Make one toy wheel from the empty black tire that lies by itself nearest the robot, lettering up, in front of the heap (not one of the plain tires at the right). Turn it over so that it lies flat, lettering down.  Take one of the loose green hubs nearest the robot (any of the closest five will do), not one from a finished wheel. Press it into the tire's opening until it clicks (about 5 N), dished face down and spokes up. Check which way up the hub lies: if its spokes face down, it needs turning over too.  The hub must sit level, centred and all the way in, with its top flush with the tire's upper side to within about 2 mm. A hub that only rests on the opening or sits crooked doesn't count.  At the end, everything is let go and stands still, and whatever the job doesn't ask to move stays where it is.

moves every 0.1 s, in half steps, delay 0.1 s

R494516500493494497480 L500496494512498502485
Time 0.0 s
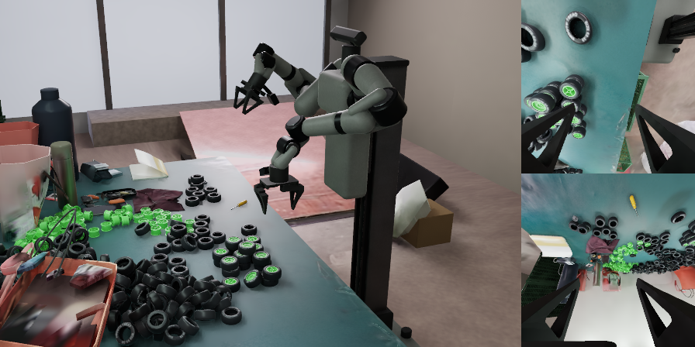C520 R482631760447582478537499407089e547627829 L515683656500600498593501538089e584595626

R488532498486488493480 L500492489524498505485
R478548500479484488490 L503490475530494507492
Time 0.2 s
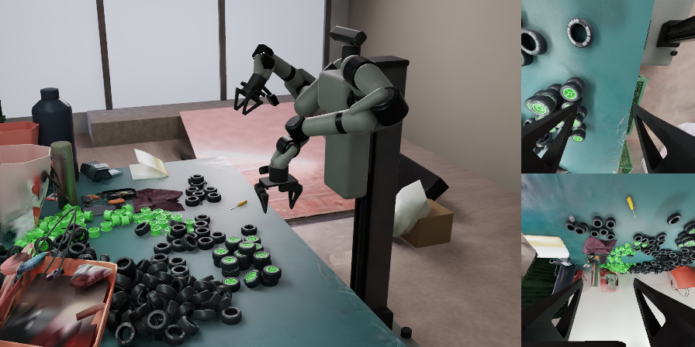C520 R482633759450583474541496409074e547628829 L514682657498600504593500538078e586594626

R475552499474480488500 L509494471535492504500
R473558498473478488500 L507494470537492505500
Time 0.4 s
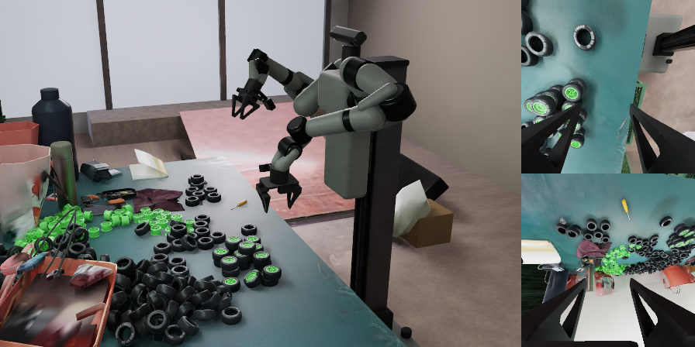C520 R479639759456583464546487412068e547631828 L514681655496599516592498539073e591591626

R472554496471478487500 L503492469534492506500
R466550487471480485500 L503492474534492506500e520478510
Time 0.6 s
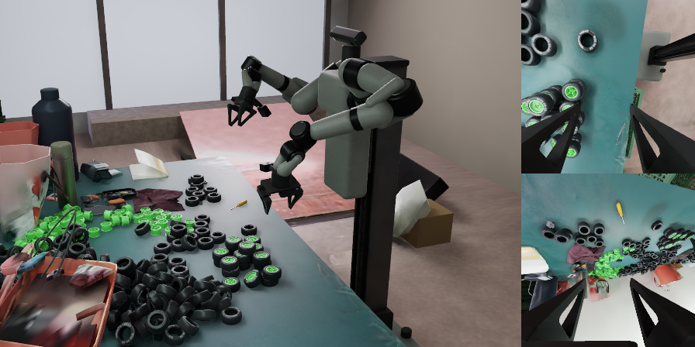C520 R477646759465581453552476418069e546637827 L515680652493596528591494541073e594588626

R464548482474482484500 L503490475536494507500
R476524485484488492500e472524479 L500490483521496506500
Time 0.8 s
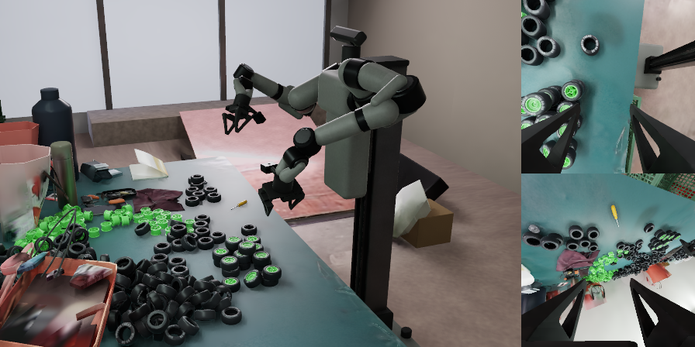C520 R474653758474579444556465425069e542642824 L515680649490591540590491542073e596586627

R477520475489492489500 L497486486518498504500
R477532459490488481500 L501490492524498505500
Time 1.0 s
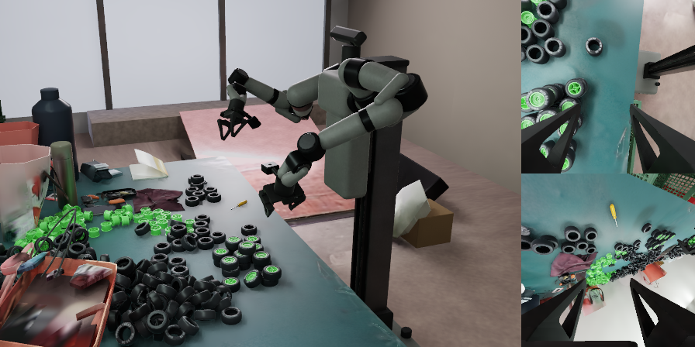C520 R471656757479577440557459428069e539644821 L515679647488588546590490543073e597586627

R471542464492490480500 L502494484524496505500
R474524454500498483500 L504494482523496502500
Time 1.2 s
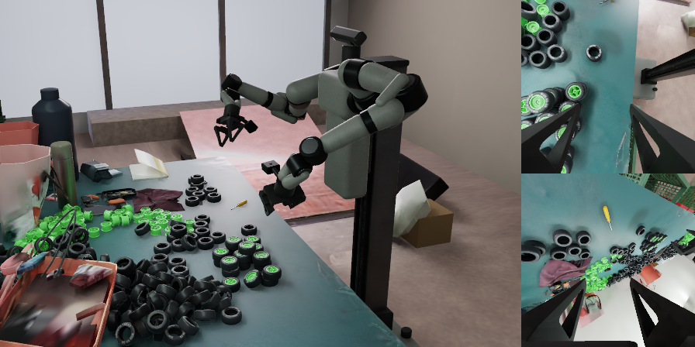C520 R469661753488576437556452432069e534644820 L515678646486584553589488543073e597586627

R480520439507502481500 L502492490526498503500
R484524441514502480500 L499492487526496505500
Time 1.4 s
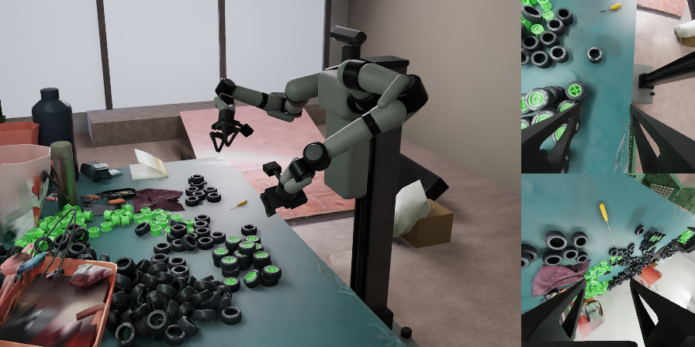C520 R467664748493577436552448432069e530640820 L515677644484579559589486543073e597587627

R486518441517508483500e438394507 L501492485526496505500
R487512438520514486500e441406493 L501490485528496506500
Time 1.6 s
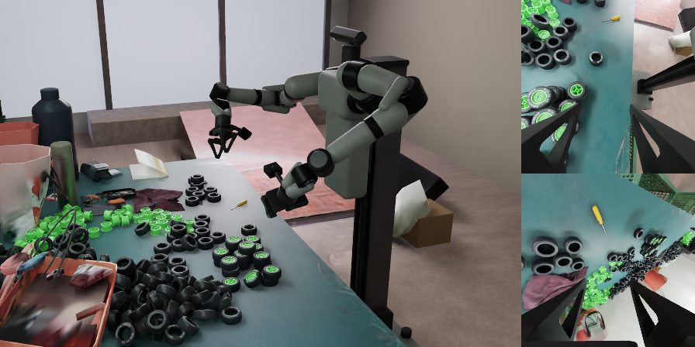C520 R466668741500580440547447429069e523631821 L515676642481573566588483544073e597588626

R492504448518510492500 L500492487524498505500
R496498443518512492500 L500494489526498503500
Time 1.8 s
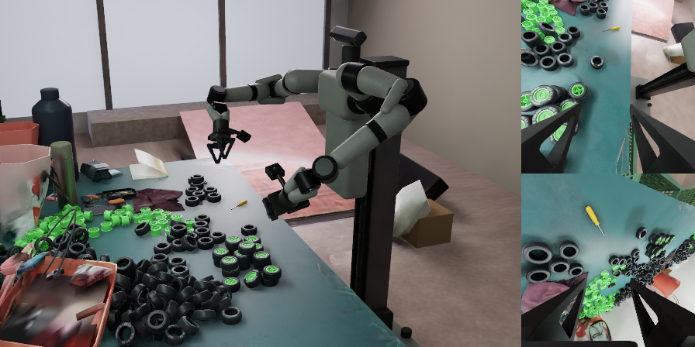C520 R467671735502584446541450424069e518623820 L516675640479567571588481544073e596589626

R495504434519518490500 L497490490530498507500
R503500439514514492500 L497492490524498505500
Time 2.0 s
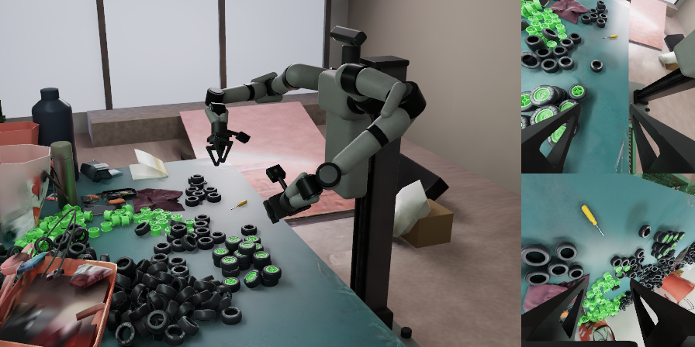C520 R466672731503588452534454418069e514621818 L516674638477560577588478543073e595591625

R504498437513516494500 L500494489524498505500
R511512436520520492500 L497488490530498507500
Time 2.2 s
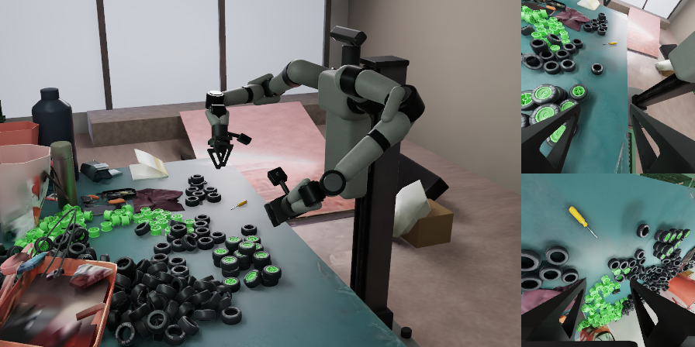C520 R466673725503590457529458414069e512622814 L516674636475553581587476543073e595594625

R521510439514514492500 L500494489526496505500
R520506441513514494500 L500496494522498504500
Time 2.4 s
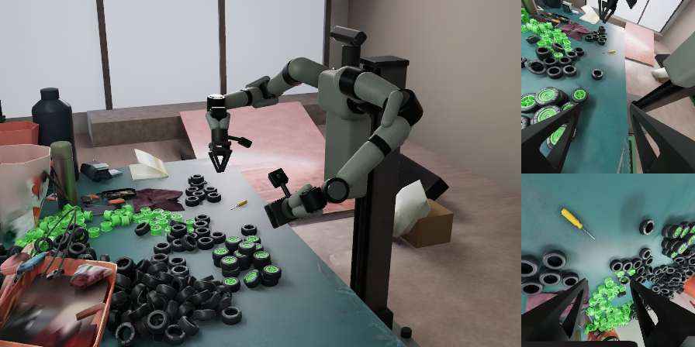C520 R468675719503593463521463409069e509624811 L516673635473545585587474542073e594596624

R521512437517520494500 L496492492523500507500
R528512438514516492500e486538458 L495492492519498507500
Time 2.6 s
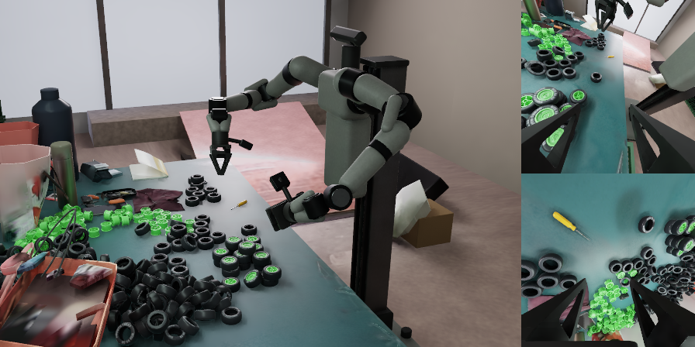C520 R469677715502595468514468406069e508626808 L516672634471538588587472540073e593599624

R529512440510516495500e488536457 L498498499509500503500
R524518441516522497500 L500498506
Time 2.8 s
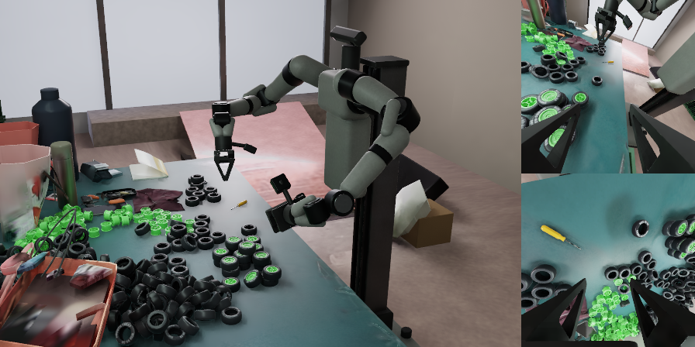C520 R472678708504596472507472404069e506630803 L516672632470533590587471540073e592601623

R532518444514516497500 L497496503
R531516441511516498500 L497496503
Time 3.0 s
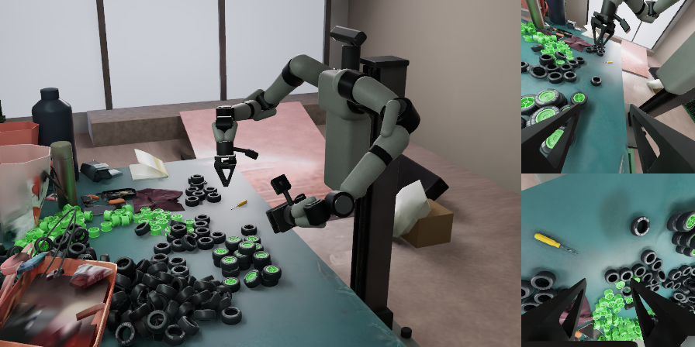C520 R474681703504597478499478402069e505633799 L516672633470532590587470540073e592601623

R527520444513522499500e480502450 L497496503
R536522443511520498500e478492451 L497496503
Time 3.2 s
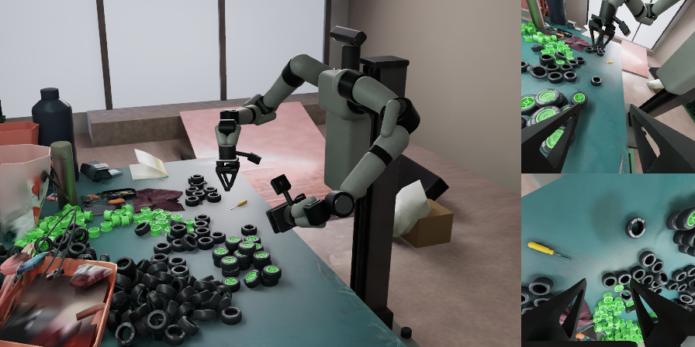C520 R477683698503598482492483402069e504636794 L516672633470532590587470540073e592601623

R527518446510520502500 L497496503
R522518442509524503500
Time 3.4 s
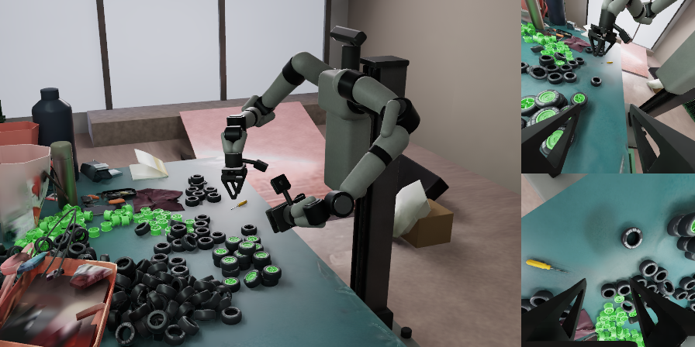C520 R481687693503599487485487402069e503636789 L516672633470532590587471539073e592601623

R540526444511520498500
R540524451510518497500e486494441
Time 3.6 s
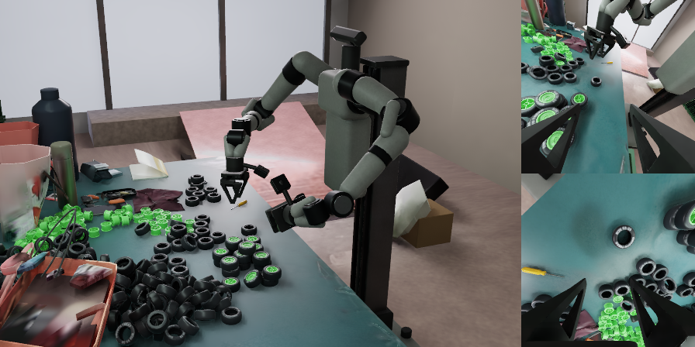C520 R482689688501600490477491403069e502638784 L516672633470532590587471539073e592601623

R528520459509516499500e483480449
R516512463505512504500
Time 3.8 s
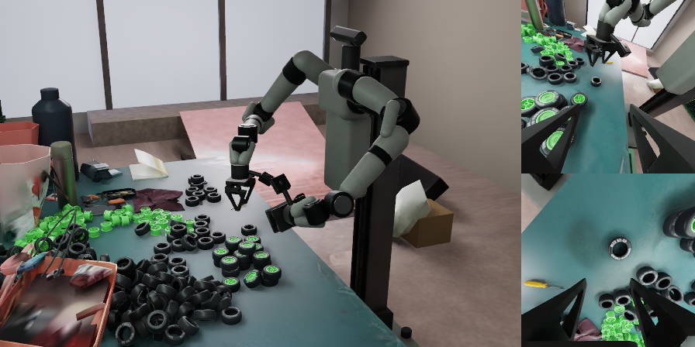C520 R487693685502600495470496405069e501638778 L516672633470532590587471539073e592601623

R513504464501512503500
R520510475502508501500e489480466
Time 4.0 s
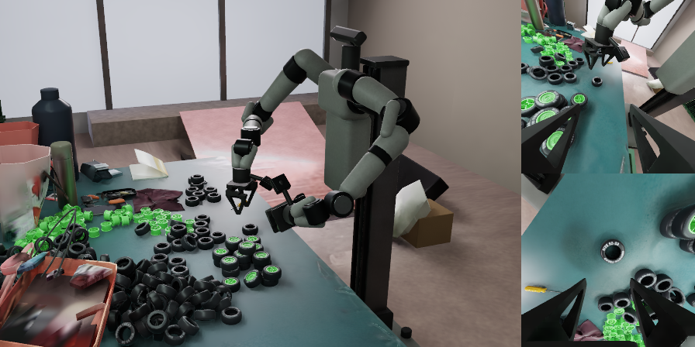C520 R487694681501600496466497406069e500637774 L516672633470532590587471539073e592601623

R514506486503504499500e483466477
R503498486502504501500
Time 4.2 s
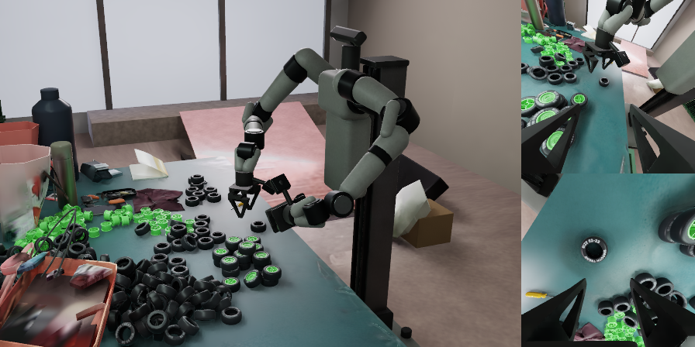C520 R489696680501600498464498407069e499636771 L516672633470532590587471539073e592601623

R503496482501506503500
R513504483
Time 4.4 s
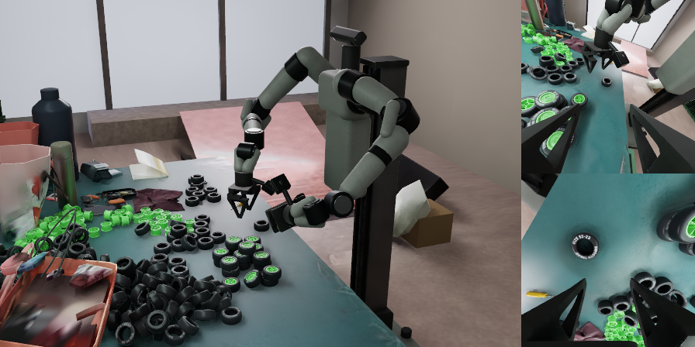C520 R489695678500600498462498408069e498634770 L516672633470532590587471539073e592601623

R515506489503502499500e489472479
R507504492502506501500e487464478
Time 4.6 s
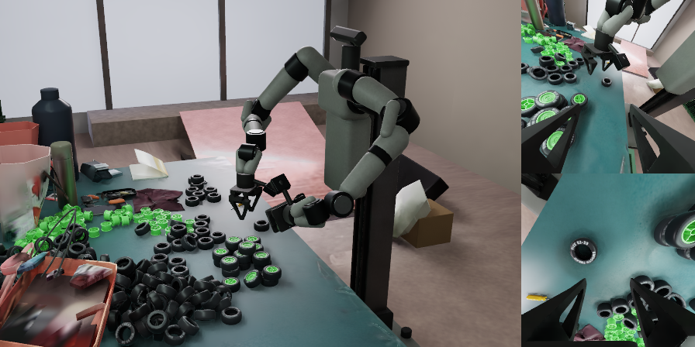C520 R490696677501600499461499408069e498633768 L516672633470532590587471539073e592601623

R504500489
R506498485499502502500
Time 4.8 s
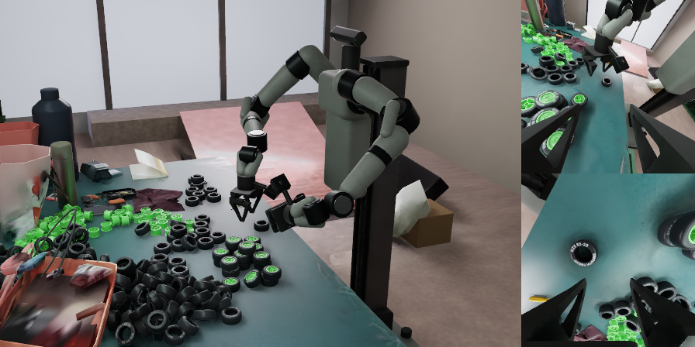C520 R490697677500600500459500409069e497630766 L516672633470532590587471539073e592601623

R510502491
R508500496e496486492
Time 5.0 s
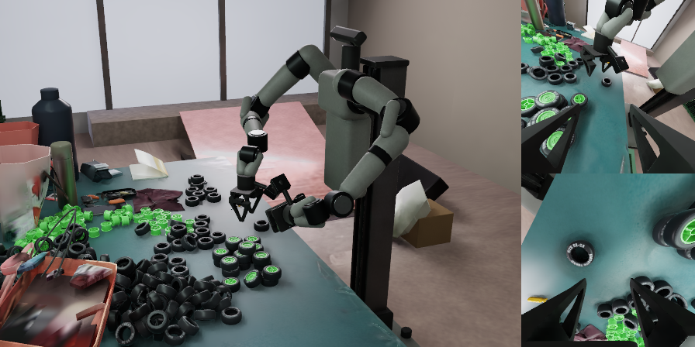C520 R491697676500600500459500409069e497630765 L516672633470532590587471539073e592601623

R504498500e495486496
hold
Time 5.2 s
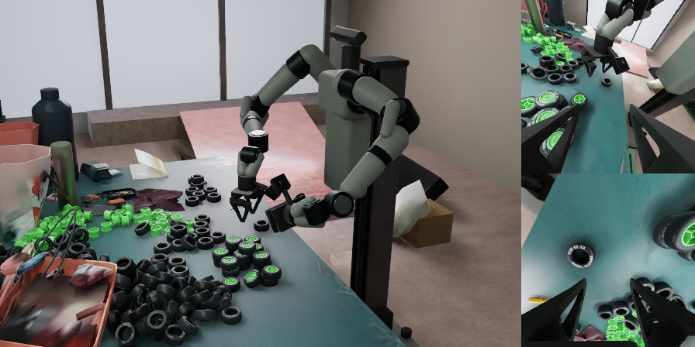C520 R491697676500600500459500409069e497629764 L516672633470532590587471539073e592601623

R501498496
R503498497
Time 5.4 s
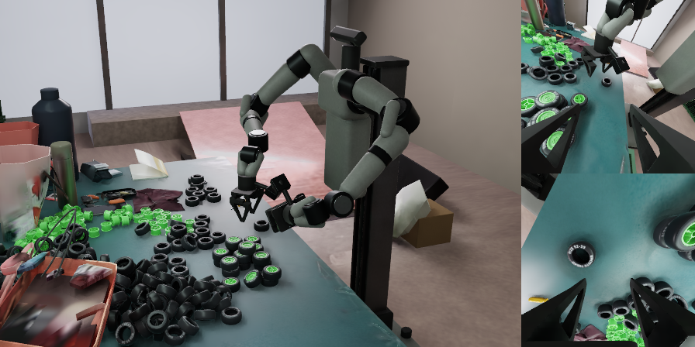C520 R491697676500600500459500409069e496628764 L516672633470532590587471539073e592601623

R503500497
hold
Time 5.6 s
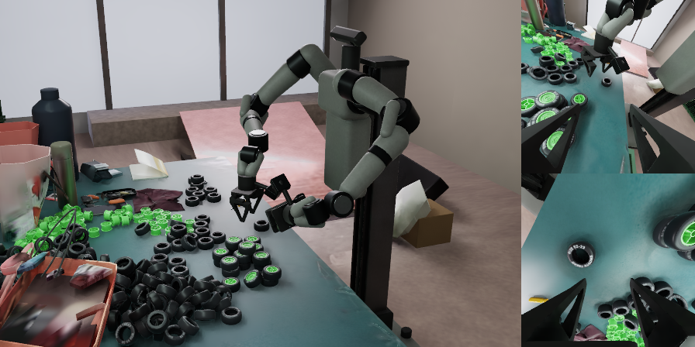C520 R491697676499600500459500409069e496628764 L516672633470532590587471539073e592601623

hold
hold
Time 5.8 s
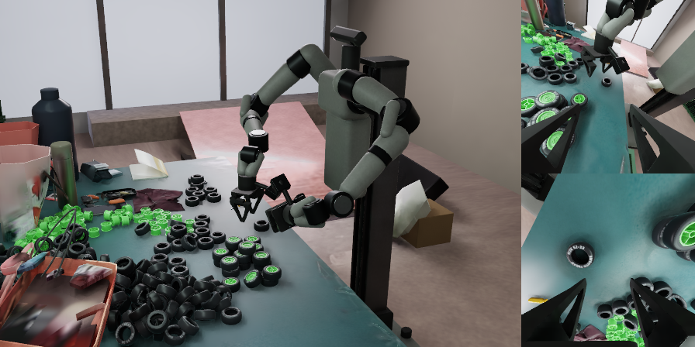C520 R491697675499600500459500409069e496628764 L516672633470532590587471539073e592601623

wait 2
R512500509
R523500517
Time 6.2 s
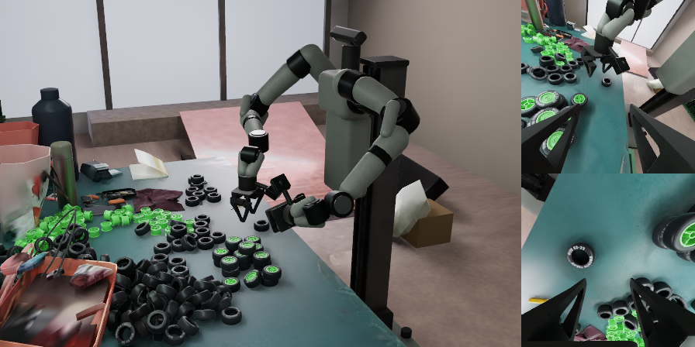C520 R492697676500600500459500409069e496628764 L516672633470532590587471539073e592601623

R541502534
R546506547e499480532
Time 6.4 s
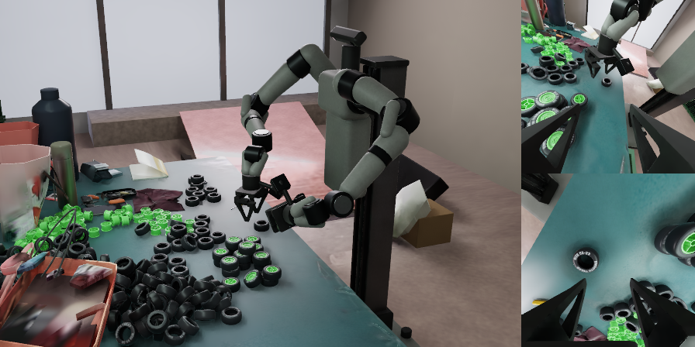C520 R496697677500600500459500409069e497628766 L516672633470532590587471539073e592601623

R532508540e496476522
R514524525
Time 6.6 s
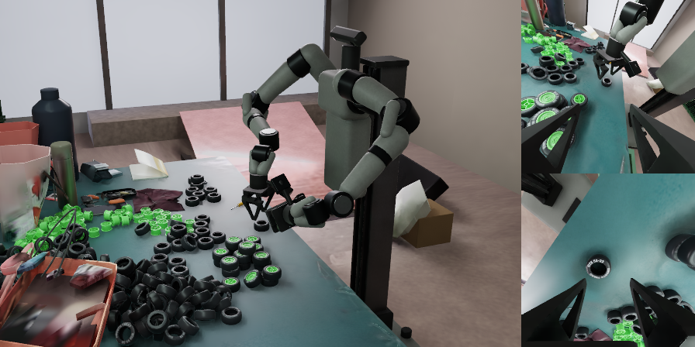C520 R501698681500600500460500409069e496627768 L516672633470532590587471539073e592601623

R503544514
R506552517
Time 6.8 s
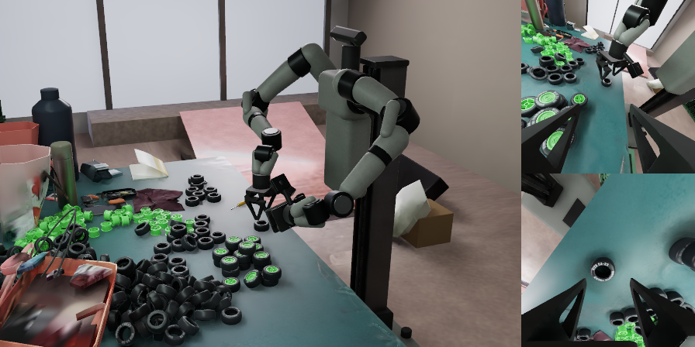C520 R503699682500600499459499409069e496626769 L516672633470532590587471539073e592601623

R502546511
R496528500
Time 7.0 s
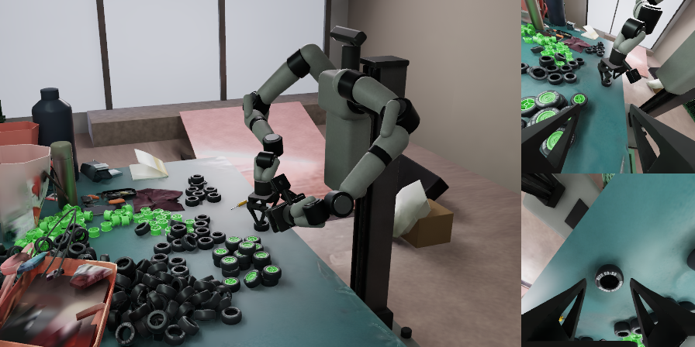C520 R504705684501600501459501409069e497628769 L516672633470532590587471539073e592601623

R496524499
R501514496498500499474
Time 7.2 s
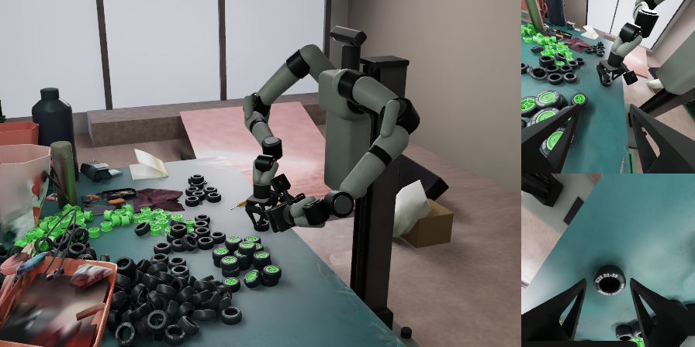C520 R503707685500600501458501409069e498630769 L516672633470532590587471539073e592601623

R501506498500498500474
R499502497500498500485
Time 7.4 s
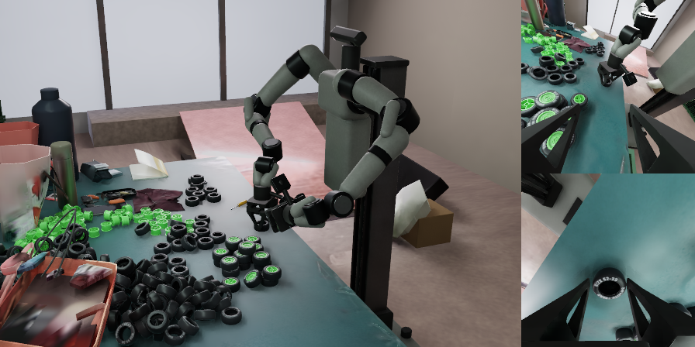C520 R503708684501600500458501409054e498630769 L516672633470532590587471539073e592601623

R498502499500498500494
R500502500500500500494
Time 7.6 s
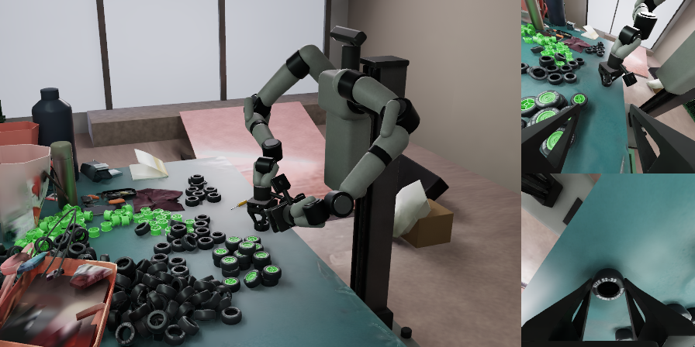C520 R503709684501600500458501409050e498630769 L516672633470532590587471539073e592601623

R500502500500500500494
R497484501497500501504
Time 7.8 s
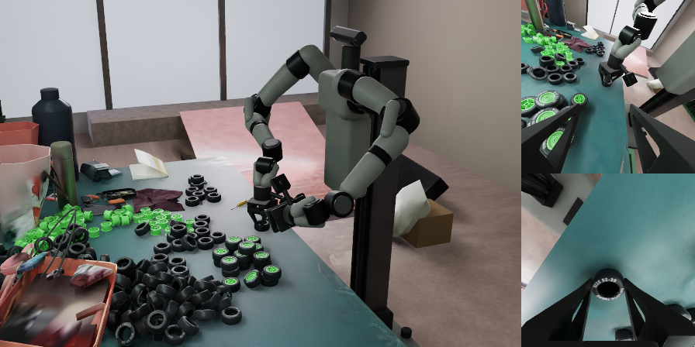C520 R503709684501600500458501409050e498630769 L516672633470532590587471539073e592601623

R497466501494500500500
R494450500480498497500
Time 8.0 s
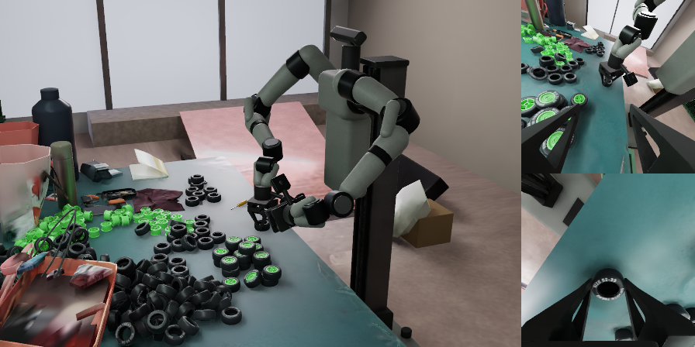C520 R504707684501600499459500409050e498630770 L516672633470532590587471539073e592601623

R483446504470498493500
R484460513465496491500
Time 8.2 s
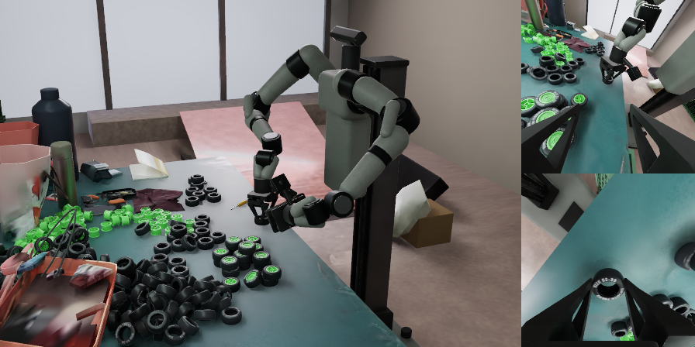C520 R503701682502599490460491409050e498629774 L516672633470532590587471539073e592601623

R492476516464496489500
R496484516464498489500
